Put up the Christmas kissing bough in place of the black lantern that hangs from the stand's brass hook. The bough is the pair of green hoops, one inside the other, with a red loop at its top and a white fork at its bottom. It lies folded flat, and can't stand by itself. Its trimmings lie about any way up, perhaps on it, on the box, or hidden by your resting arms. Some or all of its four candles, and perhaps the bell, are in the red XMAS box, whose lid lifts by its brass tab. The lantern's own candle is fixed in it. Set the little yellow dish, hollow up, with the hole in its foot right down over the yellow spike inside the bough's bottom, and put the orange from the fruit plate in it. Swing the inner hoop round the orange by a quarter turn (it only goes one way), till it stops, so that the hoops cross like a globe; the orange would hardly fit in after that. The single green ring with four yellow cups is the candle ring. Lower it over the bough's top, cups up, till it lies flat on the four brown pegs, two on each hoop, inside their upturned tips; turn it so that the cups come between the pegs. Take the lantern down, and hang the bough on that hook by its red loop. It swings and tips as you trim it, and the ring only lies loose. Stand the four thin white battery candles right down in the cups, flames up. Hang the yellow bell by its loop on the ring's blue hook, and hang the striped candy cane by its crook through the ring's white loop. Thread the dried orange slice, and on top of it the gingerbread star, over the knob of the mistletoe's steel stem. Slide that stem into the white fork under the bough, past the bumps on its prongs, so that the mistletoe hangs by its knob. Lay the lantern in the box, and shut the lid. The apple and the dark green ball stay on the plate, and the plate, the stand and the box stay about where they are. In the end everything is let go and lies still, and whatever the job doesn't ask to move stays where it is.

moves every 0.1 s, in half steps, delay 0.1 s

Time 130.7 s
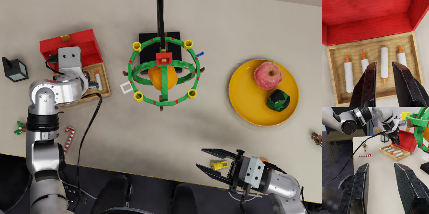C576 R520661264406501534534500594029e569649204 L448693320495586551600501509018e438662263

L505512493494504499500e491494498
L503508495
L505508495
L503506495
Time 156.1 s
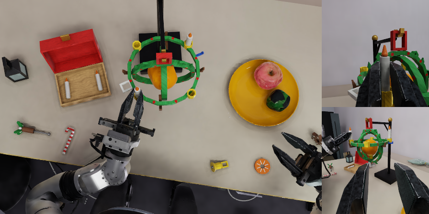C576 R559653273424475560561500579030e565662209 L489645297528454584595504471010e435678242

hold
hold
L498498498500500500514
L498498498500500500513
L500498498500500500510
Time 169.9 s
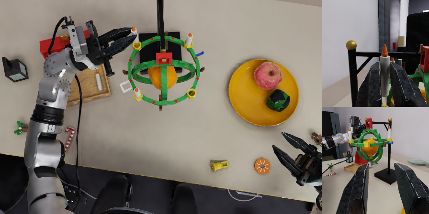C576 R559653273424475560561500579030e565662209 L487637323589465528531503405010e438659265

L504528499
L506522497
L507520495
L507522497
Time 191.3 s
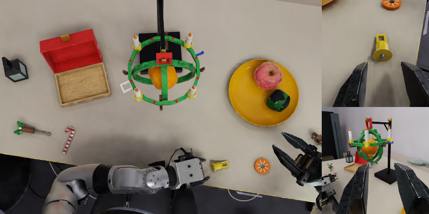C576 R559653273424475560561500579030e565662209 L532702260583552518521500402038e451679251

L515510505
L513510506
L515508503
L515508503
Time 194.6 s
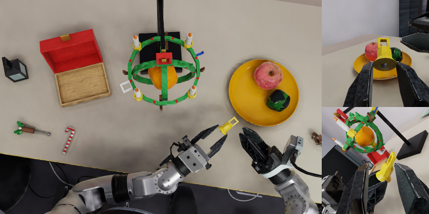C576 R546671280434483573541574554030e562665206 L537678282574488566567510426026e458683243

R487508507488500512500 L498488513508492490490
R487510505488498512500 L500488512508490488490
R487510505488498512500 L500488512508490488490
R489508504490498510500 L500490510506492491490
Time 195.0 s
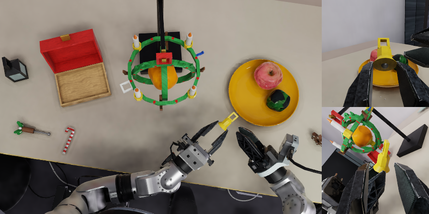C576 R544672281435485574536580548030e562666206 L537675285569480569572509431026e460683243

R493506503493500507500 L499494506505496495490
R496500503
hold
hold
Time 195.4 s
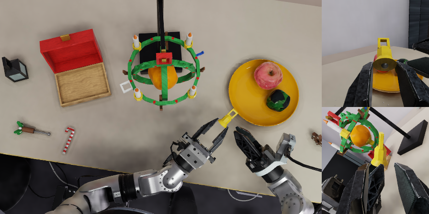C576 R543673281435486575534582546030e562666207 L537675286567478570573509433025e461683243

hold
R490498510501496508500
R483496519502494512500
R482498522500494512500
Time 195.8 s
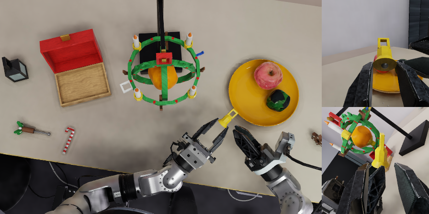C576 R542672283434482573531583547030e562667208 L537675286567477570573509433025e462683243

R485502517500496508500
R488502512
R488502512
R491500508
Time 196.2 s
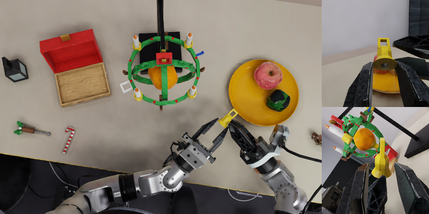C576 R539672286434480572527584548030e561669212 L537675286567477570573509433025e462683243

R492498510
R490496510
R488496510
R491498506500498502471
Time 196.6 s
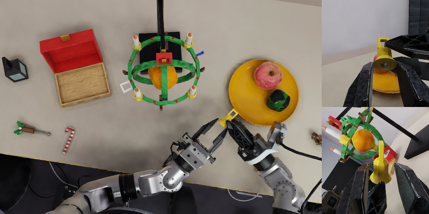C576 R538672287434480573527584547030e560669213 L537675286567477570573509432025e462683243

R494498503500498502471
R496500503500498500484
R498500500500500500485
R498500500500500500485
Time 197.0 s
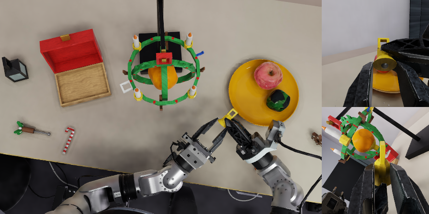C576 R537672288434480572526584548017e560669213 L537675286567477571574509433025e462683243

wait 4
L500500500500502500514
L502500498500502500507
L502500498
hold
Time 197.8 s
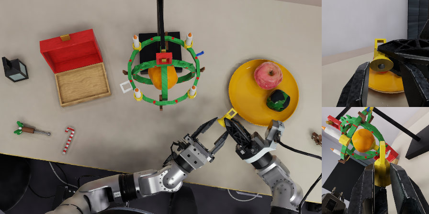C576 R537672288434480572526584548017e560669213 L537675286568477570573509432033e461683243

hold
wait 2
L481506483
L461514467
L441518481491498508500
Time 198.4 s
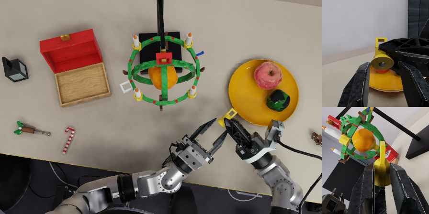C576 R537672288434480572526584548017e560669213 L534676283568478570573508432032e458683242

L437512502486498513500
R498494511508502488490 L431514525477498519500
R496488523516506479490 L427514534473496519500
R494488523516506479490 L446512527478496514500
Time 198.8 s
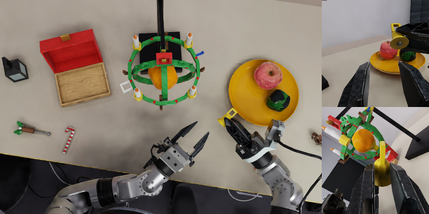C576 R537671289433480572531581551017e560669214 L522678285569491572573509432032e447683241

R492490524518506476490 L443514523476494513482
R491488526521508472490 L433520523471494518482
R494490523518506476490 L441518519476494515490
R493488526519506474490 L439516513474494515500e465490488
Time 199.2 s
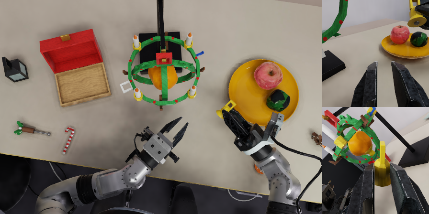C576 R536669293434481572543570557017e560670217 L512680289567507574574506433015e439680241

R493488528521508472490 L429520513470492516500e463486485
R494490523518508476490 L439516513476492515500
R492490524518508474490 L438514508476492513500
R491484528521508472490 L428520506472490515500
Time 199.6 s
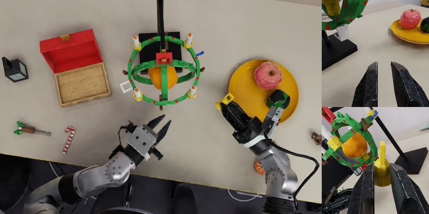C576 R535667297434483573554557562017e559670219 L503682290564522574575501434015e433678239

R492486524518506476490 L438518506478492512500
R492488524520506476490 L437516502476492513500
R493486530521506472490 L427520500472490513500
R495488525518506476490 L439518499478492512500
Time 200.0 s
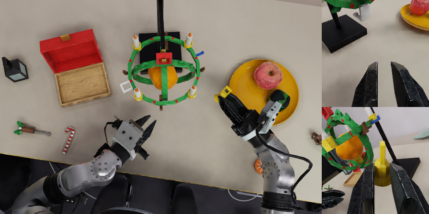C576 R534664302434485574565538566017e559670223 L490686289558540571578498438015e427673238

R495490525518508474490 L437514500478492512500
R493488528521508472490 L427516502476490515500
R494486523518506476490 L435516500480492514500
R495488525520508476490 L437514500480492512500
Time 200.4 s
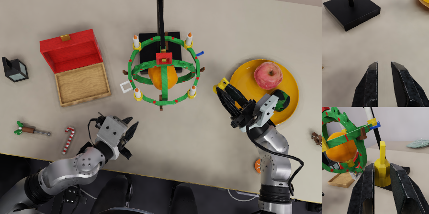C576 R533663306435486574571523567017e558669226 L481688289552551568581496441015e421668237

R493486530521508472490 L425516500479490516500
R495486525518506476490 L435514500483490516500
R494488523520506476490 L435510498480490514500e470450493
R491486528521508474490 L424512498477488517500e470442489
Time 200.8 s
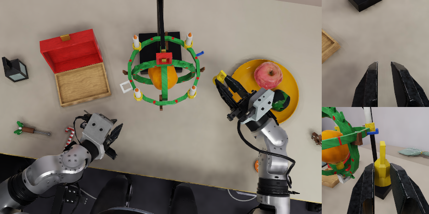C576 R532661310436487575575508566017e557668230 L472690288547562563582496444015e416662235

R492486524518506476490 L435512500482490514500
R493486526519508474490 L436506498482488512500
R491484528523508471490 L423510492479488516500
R492484524520506476490 L434506494483488516500
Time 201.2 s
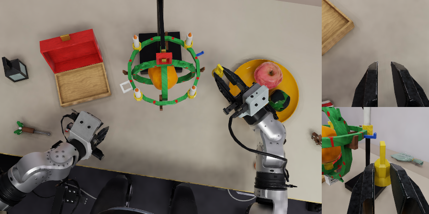C576 R531659314437488577578486562017e556667233 L459693285536575555586497449015e412653233

R492486524518506476490 L435502490482486514500
R491484528521508474490 L427504481479484516500
R492484524520506476490 L434504484483486516500
R492486524520506476490 L440498483484486513500
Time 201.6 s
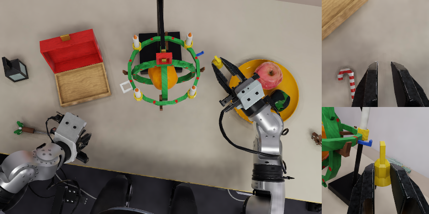C576 R530657318438488578577471557017e555666237 L451695281527583548589498454015e411648230

R492484524520506476490 L441498479482486514500
R490482524520506476490 L438500473480486514500
R492486520516504479490 L449496479484488511500
R491488516513504483490 L458496482487488508500
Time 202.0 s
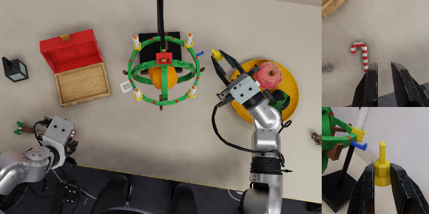C576 R530655322439489579574456551017e554665240 L443695276519590540592498460015e410645228

R492488514512502486490 L466498484489490508500
R492488512510502490490 L471496487493492507500
R492488510509502492490 L474496491493492505500e499476494
R491488508509502492490 L476496492495492505500e499474494
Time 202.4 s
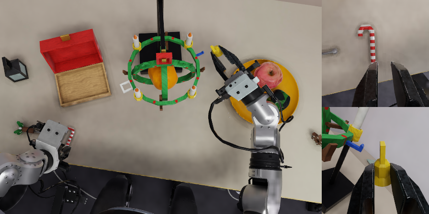C576 R530655323440489579572450547017e553664242 L439696272515593535593499463015e410644226

R491486508509500492490 L479496496494492503500
R492486510509500492490 L482494499498492502500
R492488510507500493490 L479494498497494505500
R491490506505500495490 L481496497497496505500
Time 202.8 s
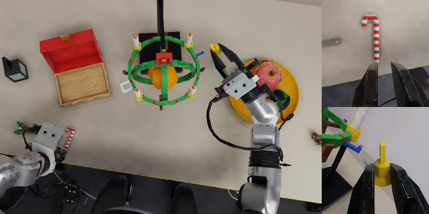C576 R529654324440489580571446545017e552663243 L437696270513594533594499465015e409642225

R493490503506500497490 L486496501
R492488501 L488496502
R492490501 L489498504
R492490501 L491498504
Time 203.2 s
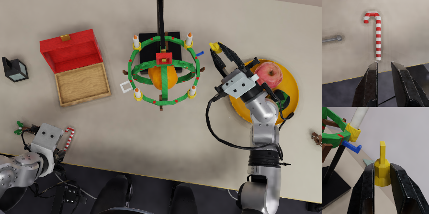C576 R529654325441489580570445545017e552663243 L436696270512594532594500465015e409641224

R494490501 L491498504
R494494501 L492498501
R496496501 L494498503
L496498503
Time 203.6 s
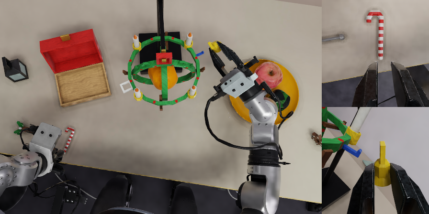C576 R528653325440488579570444544017e552663243 L435695270512594532594500467015e409641225

hold
hold
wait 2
R495506497499502496490 L503520507
R491512496499502494490 L505536515500502500500
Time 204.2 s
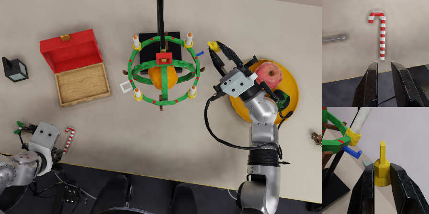C576 R528653325441488579570443544017e552663243 L436696270512594531594499467015e409641225

R491514496499502494490 L503536516
R495516495 L500536512
R493516493 L502534510
R495514493 L500526510
